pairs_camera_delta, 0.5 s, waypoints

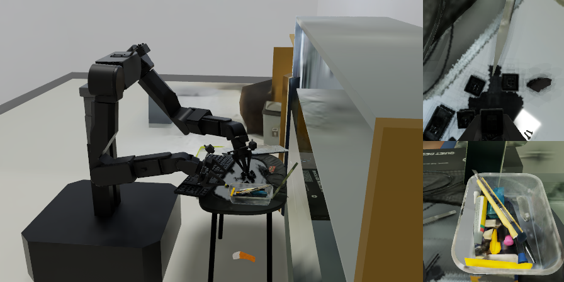R 45 140 1697, 93 36 3, -10 35 -93, 99. L 146 118 1860, 26 96 -2, -82 21 -53, 15. Camera 802, 0 -94 -34

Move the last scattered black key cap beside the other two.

R: position x=-1 y=+2 z=+1 grip=-1 | L: position x=-3 y=+26 z=+2 rotation rx=-0.3 ry=-4.1 rz=-0.3 grip=-15
